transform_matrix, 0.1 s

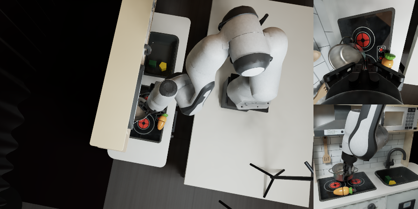R 438 193 57, 24 14 -96, -97 11 -23, 6. Camera 354 466 1500, 3 -21 -98, -99 -17 0
matrix: -0.071 -0.969 0.239 0.438 -0.985 0.106 0.135 0.193 -0.156 -0.226 -0.962 0.057; gripper: 0.006

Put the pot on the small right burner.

matrix: -0.078 -0.968 0.238 0.437 -0.985 0.112 0.134 0.191 -0.156 -0.223 -0.962 0.057; gripper: 0.000
